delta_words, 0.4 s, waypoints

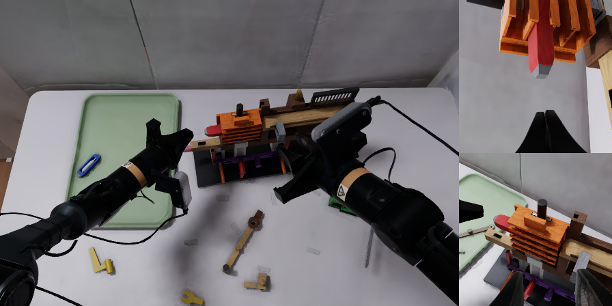R 103 541 258, -48 52 71, 82 -3 58, 32. L -87 668 341, 63 24 74, 4 94 -34, 0. Camera 864, 0 91 41, 100 0 0

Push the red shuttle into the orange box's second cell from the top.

R open 1 L right 2 away 1 tipaway 0
